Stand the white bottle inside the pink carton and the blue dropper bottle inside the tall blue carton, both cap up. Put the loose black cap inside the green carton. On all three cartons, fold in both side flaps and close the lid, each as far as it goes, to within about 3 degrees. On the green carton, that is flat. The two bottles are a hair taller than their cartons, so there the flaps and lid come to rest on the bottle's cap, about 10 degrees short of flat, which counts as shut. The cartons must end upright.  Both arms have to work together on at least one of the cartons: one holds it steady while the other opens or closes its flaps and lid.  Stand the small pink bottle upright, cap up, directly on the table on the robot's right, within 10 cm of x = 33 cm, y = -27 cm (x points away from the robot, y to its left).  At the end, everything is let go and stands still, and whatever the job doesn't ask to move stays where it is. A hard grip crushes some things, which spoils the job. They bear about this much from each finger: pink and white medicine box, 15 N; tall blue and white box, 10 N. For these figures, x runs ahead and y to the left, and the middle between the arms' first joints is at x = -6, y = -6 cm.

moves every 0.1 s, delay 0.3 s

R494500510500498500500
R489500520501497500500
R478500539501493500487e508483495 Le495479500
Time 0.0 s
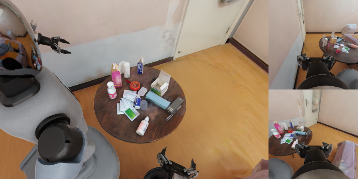C554 R540666292536557574590499457104e432635199 L393667456577558526532500405104e289636359

R471500551502491500487e514477493 Le494472500
R464503557501489500481 L498503499
R464503558501489500489
R464500560502489500484e535485496 Le497481501
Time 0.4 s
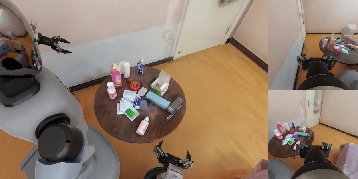C554 R534666305531556577593499463093e435632198 L393666456578557527532500405104e288633359

R464499560502489500489e542480497 Le497476501
R463503557501489501484 L507507494500501500500
R463502557501489500489 L516510489500502498500
R464501558502489500484 L531517477501504494494
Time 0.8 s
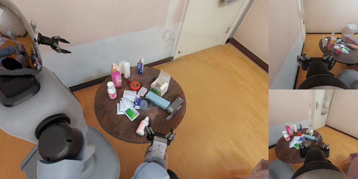C554 R522666328521554582597499476075e449627198 L393666456578557527532500405104e287627359

R463500558502489500489e570483518 L540521471502505492494e500503500
R464500556501490500484e576479526 L546525465500505491491e500504504
R462502555500490500489 L548527463500506492494
R460502554498491500483 L549526462501506491492
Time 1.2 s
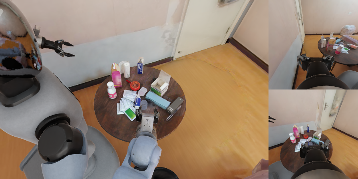C554 R510667348511552585599500488059e469623201 L401670451581552526530501405101e287626359

R460501552496492500488 L549525462501506491495
R458501551493493500482 L549525463500506491492
R458501550491494499487 L549525463500506491495
R457499549489495498481 L547525464500506491492
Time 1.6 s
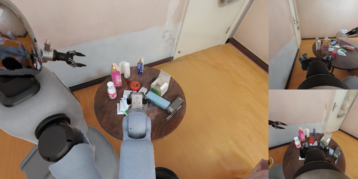C554 R494667373499554584600500501038e503613223 L421682437589540521523501403090e288630365

R457498548488497498487 L544525466500506492495
R459497547489497497484 L533519475500504494495
R461497547489497498490e502457603 L523513482500503496500e510523513
R472497537492498499487e492462575 L512507492e506514503
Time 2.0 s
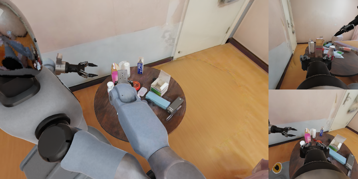C554 R478669390495566575600501505020e524602254 L438690425594530516516501401083e290636375

R485496528495500498493 L504502499
R495500513497501499500
R499498506
R502499501
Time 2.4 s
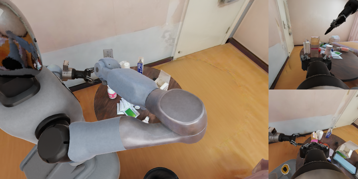C554 R463669406494577564600501508000e527588290 L446695419596525512512500401080e293643382

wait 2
R501505506500500499507 L509502500
R500512511 L518504501
R499518514 L525505502500499500495
R499520514 L528505502500499500495
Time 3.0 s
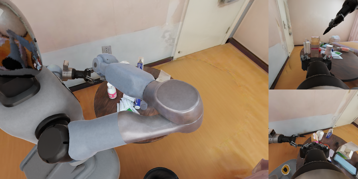C554 R463668408495577564600499508000e526587296 L447695420596525513513500401080e295645383

R499519514e496501518 L527505501500500500495
R499518513500499500500e496499517 L524504502
R501510508 L520504503
R500504502 L518504503
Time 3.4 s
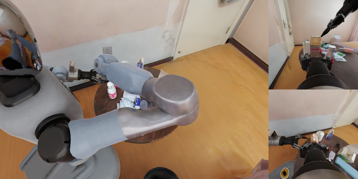C554 R463674413495577564600499508000e525589302 L455697420596525514514500401076e299652388

L511502502500500499495
R498501500 L504501501500500500495
R498501500 L501501500500500500494
L500500499500500500494
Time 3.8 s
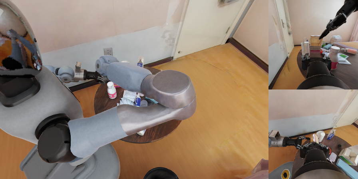C554 R463677416495576564600499509000e525589305 L463699421596525514514500401073e304659391

L500500500500500500494
L500500500500500500494
L500500500500500500494
L500500500500500500494
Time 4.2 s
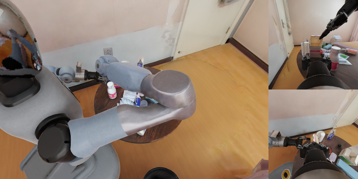C554 R463677416495576564600499509000e524589305 L463699421596525514514500401065e305660391

L500500500500500500494
L500500500500500500495
L500500500500500500495
L500500500500500500507
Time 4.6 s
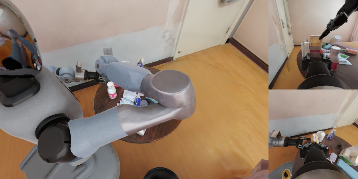C554 R463678416495577564600499509000e524589305 L463699421596525514514500401061e305660391

hold
hold
hold
R508498500500500500490
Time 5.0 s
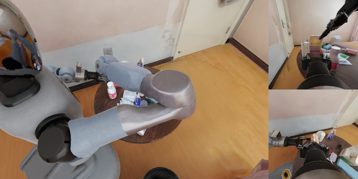C554 R462678416495577564600499509000e525589305 L463699421596525514514500401061e305660391

R516496501
R525495503
R527494504
R526497504e499490488
R524499504e498488491
